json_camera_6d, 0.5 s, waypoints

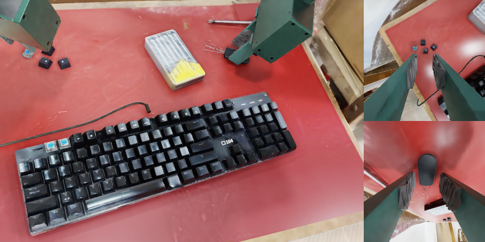R 111 -140 664, -49 35 80, -24 83 -51, 37. L -228 -118 486, -7 12 99, 94 33 3, 25. Camera 509, 19 -47 -86
{"right": {"position": [0.111, -0.140, 0.664], "rotation": [0.839, 0.440, 0.320, -0.239, 0.826, -0.510], "gripper": 0.037}, "left": {"position": [-0.228, -0.118, 0.486], "rotation": [0.328, -0.935, 0.135, 0.942, 0.335, 0.026], "gripper": 0.025}}

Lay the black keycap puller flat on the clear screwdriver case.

{"right": {"position": [0.111, -0.136, 0.669], "rotation": [0.839, 0.442, 0.318, -0.240, 0.825, -0.512], "gripper": 0.029}, "left": {"position": [-0.228, -0.118, 0.487], "rotation": [0.329, -0.934, 0.137, 0.942, 0.336, 0.025], "gripper": 0.023}}
